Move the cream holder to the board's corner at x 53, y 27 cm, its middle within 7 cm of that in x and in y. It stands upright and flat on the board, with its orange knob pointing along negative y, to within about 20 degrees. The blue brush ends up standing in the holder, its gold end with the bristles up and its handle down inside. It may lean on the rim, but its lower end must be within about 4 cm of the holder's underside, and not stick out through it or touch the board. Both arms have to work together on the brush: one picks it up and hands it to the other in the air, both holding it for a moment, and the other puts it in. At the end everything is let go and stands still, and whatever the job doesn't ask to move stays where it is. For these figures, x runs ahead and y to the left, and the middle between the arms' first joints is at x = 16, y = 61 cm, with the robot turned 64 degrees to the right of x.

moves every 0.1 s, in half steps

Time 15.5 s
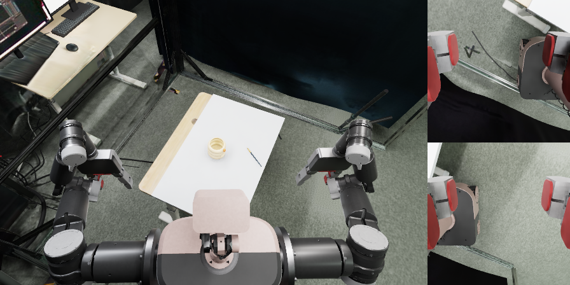C558 R613759363500600504600500501106e635707338 L401759357500600500600500500106e380705333

R490504507502498499500
R473506516504498501500 L507500502
R451514532511494501494e504496501 L507500502
R432522548515492500494e501498504 L504500501
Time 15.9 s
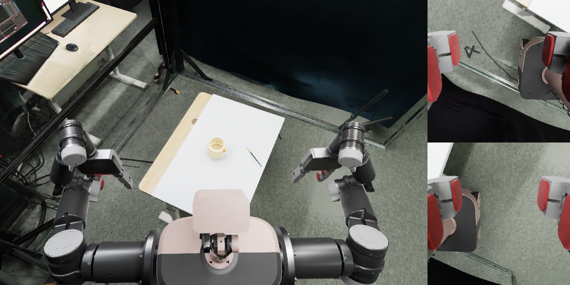C558 R607761368499599510600500504099e634708338 L401759357500600500600500500105e380705333

R423528559518492497496
R405532568521490500494
R401534569521488500493
R401532569520488499495
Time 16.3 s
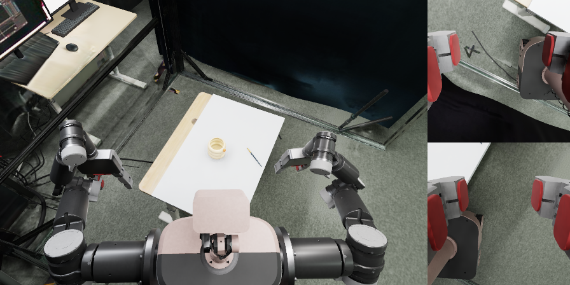C558 R588767383499597526599498511086e626712340 L401759357500600500600500500105e380705333

R401532571521488500496
R400534567521488500494
R403534569522490498496
R403532569522490498494
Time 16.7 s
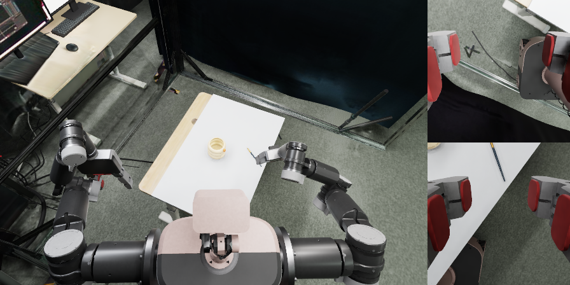C558 R568775399497591542598495518075e617717341 L401759357500600500600500500105e380705333

R399534570521488500495e430544488
R403534570522488498500e428548481
R396536566521490500496
R402536567520490499493
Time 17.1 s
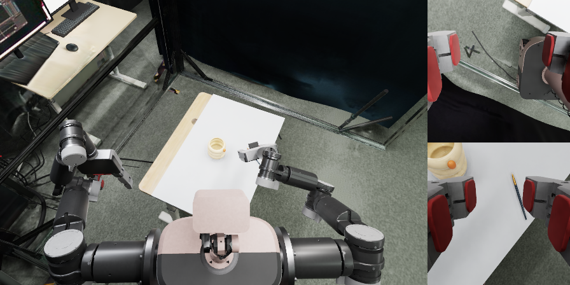C558 R547782415493583556597491524063e604724338 L401759357500600500600500500105e380705333

R401532569522488498496e436528478
R403532569523488500500e432530473
R403532562521490500496
R414532557516492500500
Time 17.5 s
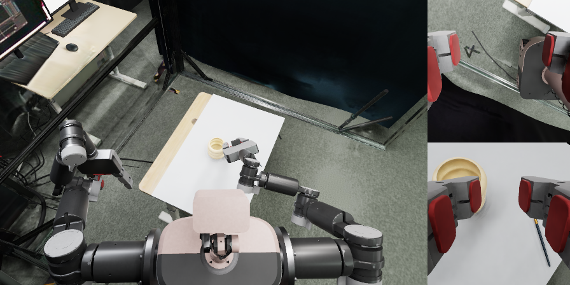C558 R530788429490573567595486529052e593728334 L401759357500600500600500500105e380705333

R446540546510494499500
R469544531e461510480
R483532519e467512478
R489524505
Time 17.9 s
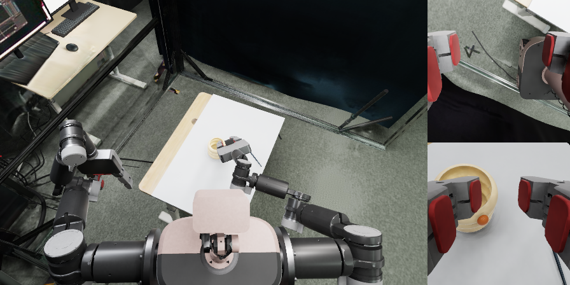C558 R523797437488570570594485531052e585729331 L401759357500600500600500500105e380705333

R488510503
R492500500
R494496500
R492496500
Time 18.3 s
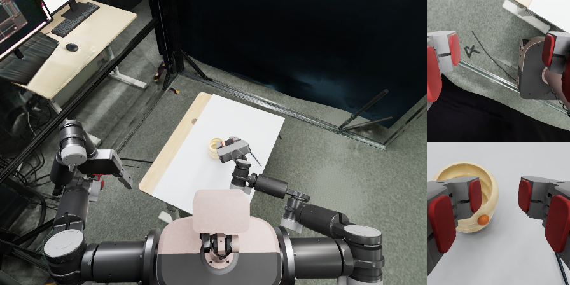C558 R523798438488570570594485531051e584729330 L401759357500600500600500500105e380705333

R491498498
R491498498
R496498499
hold
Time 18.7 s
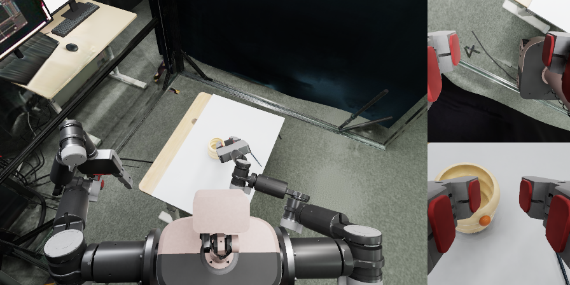C558 R522798437488570570594485531053e584729330 L401759357500600500600500500105e380705333

hold
hold
hold
hold
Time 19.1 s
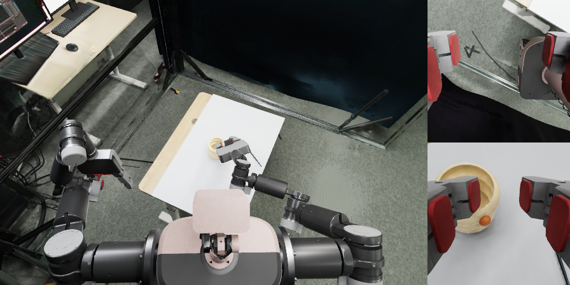C558 R522798437488570570594485531053e584729330 L401759357500600500600500500105e380705333

hold
hold
hold
hold
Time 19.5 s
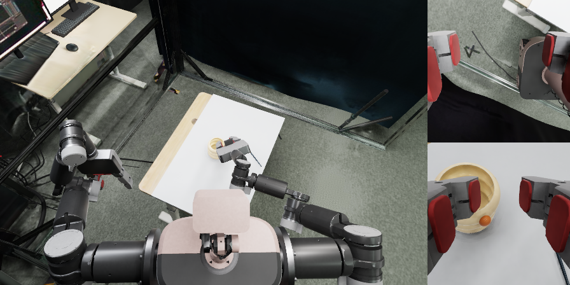C558 R522798437488570570594485531053e584729330 L401759357500600500600500500105e380705333

hold
hold
R496508509502500499500
R494516516
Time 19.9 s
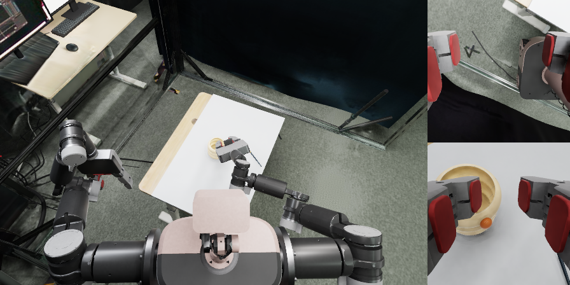C558 R521799439488570571594485531051e582728330 L401759357500600500600500500105e380705333

R492528523
R490538530502500499500e454476492
R497534519e464484489
R495526504
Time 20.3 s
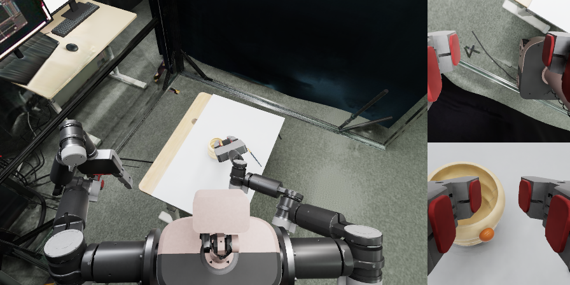C558 R520806443488569571594484531051e576724329 L401759357500600500600500500105e380705333

R499510502
hold
hold
hold
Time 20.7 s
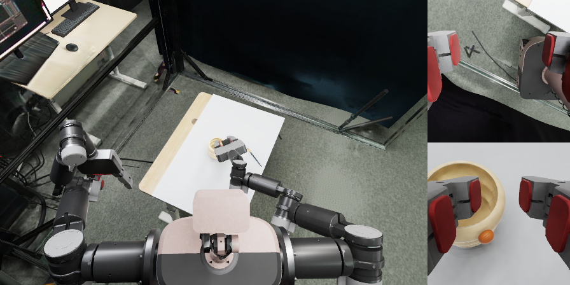C558 R520806444488569571594484531052e576723330 L401759357500600500600500500105e380705333

hold
hold
hold
hold
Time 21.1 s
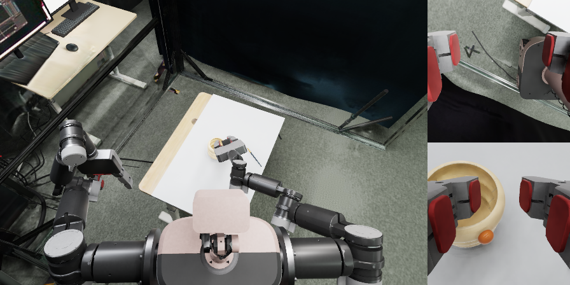C558 R520806444488569571594484531053e576723330 L401759357500600500600500500105e380705333

hold
hold
hold
hold
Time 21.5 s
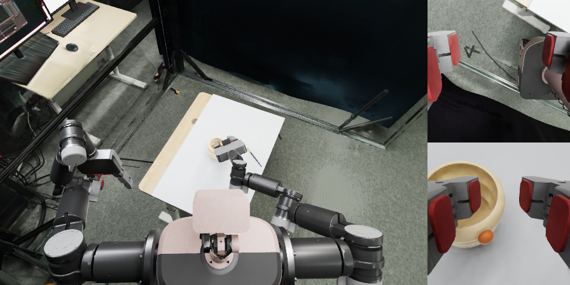C558 R520806444488569571594484531053e575723330 L401759357500600500600500500105e380705333

hold
hold
R502510499498502501495
R503520497
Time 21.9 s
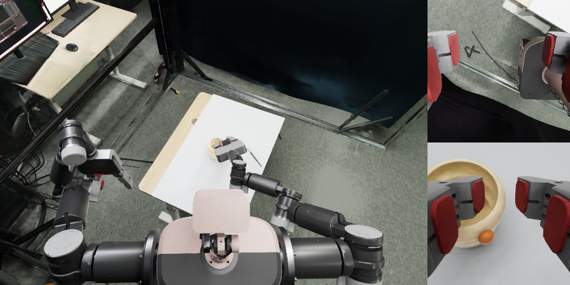C558 R520808444488569571594485530045e575722330 L401759357500600500600500500105e380705333

R502514499498500501493e495500497
R499506502500500500492
R500504500500500500492
R499500498500498500492e504508499
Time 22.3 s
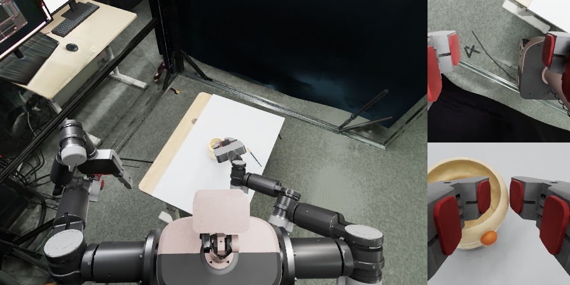C558 R519809444488569571594485531029e573721329 L401759357500600500600500500105e380705333

R502502499500500500495
R502502499500500500491
R499500498500500500493
R500500500500500500494
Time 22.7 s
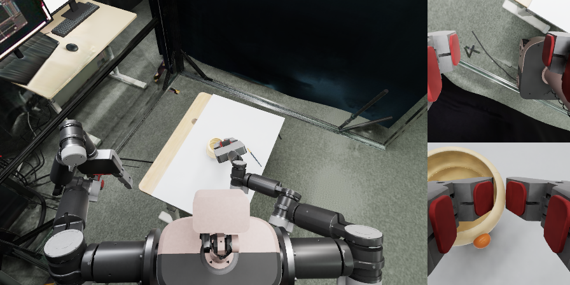C558 R519809444488569571594485531011e574722329 L401759357500600500600500500105e380705333

hold
hold
R501492498
R500486494
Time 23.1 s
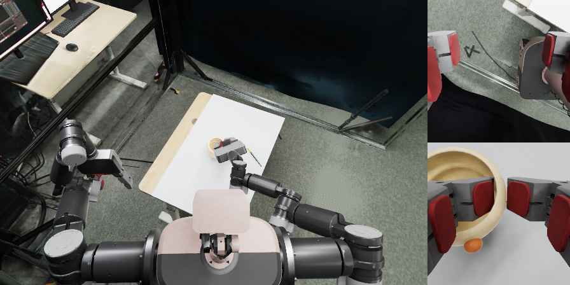C558 R519808443488569571594485531011e575724329 L401759357500600500600500500105e380705333

R500482492
R502480491
R500482494
R501486496
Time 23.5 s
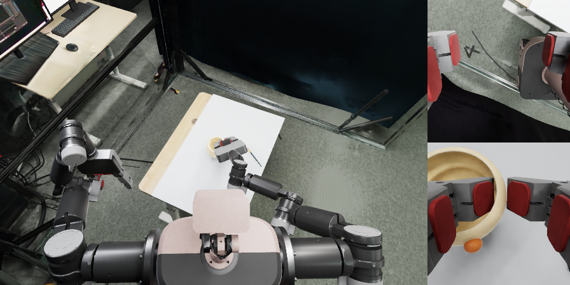C558 R520804442488569571594485531011e577727328 L401759357500600500600500500105e380705333

R501494498
hold
hold
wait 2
R491498490498496501500
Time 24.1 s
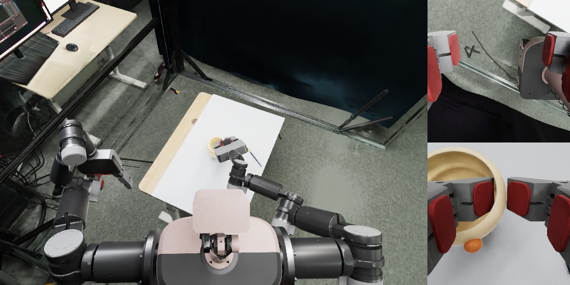C558 R519803441487570571594485532011e577728327 L401759357500600500600500500105e380705333

R481496478498492499500
R462492454495480495500
R446488434490470494500
R431490417488464495500
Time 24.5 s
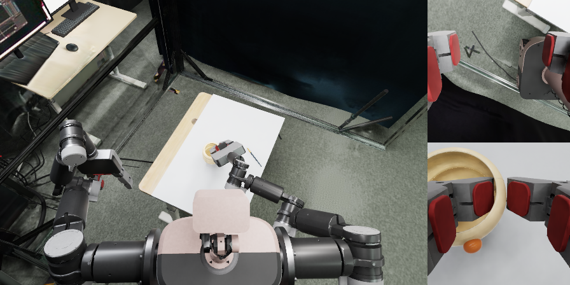C558 R511802430478574563586484549011e579731326 L401759357500600500600500500105e380705333

R422496405485460492500
R419502404485460492500e500482516
R418506407488460493500e501474520
R427508416490462493500
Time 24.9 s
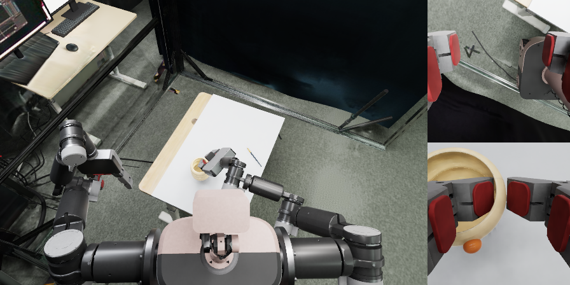C558 R493803409466582546566486574011e578728328 L401759357500600500600500500105e380705333

R436512426490468494500
R461526457495482497500
R484538481498494499500e499494504
R496532493e504494507
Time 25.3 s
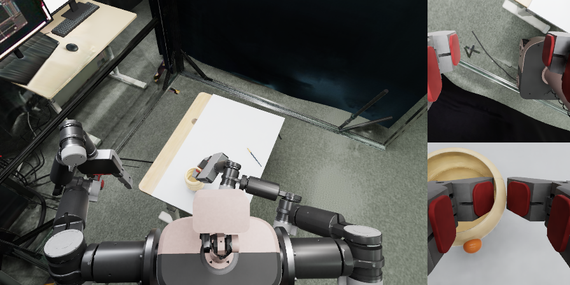C558 R486809400462584538556488582011e575726328 L401759357500600500600500500105e380705333

R501520502
R500510500
hold
hold
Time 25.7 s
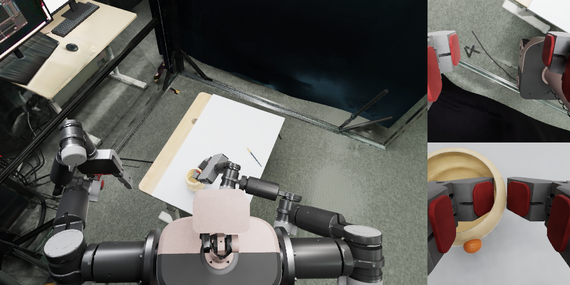C558 R486811400463584538556488582011e576726328 L401759357500600500600500500105e380705333

hold
R501500502500500500518
R500500500500500500518
R499500498500500500524
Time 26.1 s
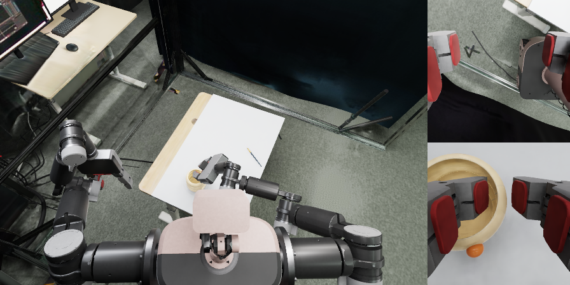C558 R486811400463584538556488582029e576726328 L401759357500600500600500500105e380705333

R497500497500500500522
R497496497500500500511
R499494496500498500505
R502480493
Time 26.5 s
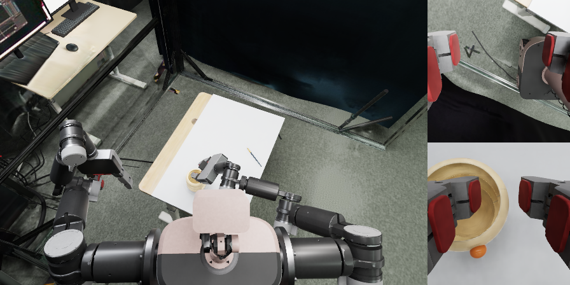C558 R486809399462584538555487582052e576726328 L401759357500600500600500500105e380705333

R504466493
R508448492
R511430489
R508444492
